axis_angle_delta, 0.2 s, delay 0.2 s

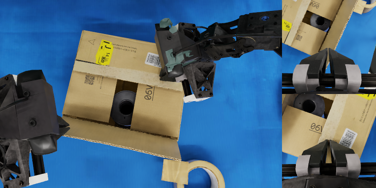R 28 -52 134, -10 53 -84, 98 21 1, 0. L -97 133 246, 13 -50 -86, -97 -24 0, 0. Camera -134 10 681, 21 -2 -98, 1 -100 2

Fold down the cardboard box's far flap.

right position: -0.1 0.0 -1.1; rotation: -0.63 0.51 -0.59 0.6
left position: -4.6 0.9 -1.8; rotation: -0.96 -0.11 0.25 1.5
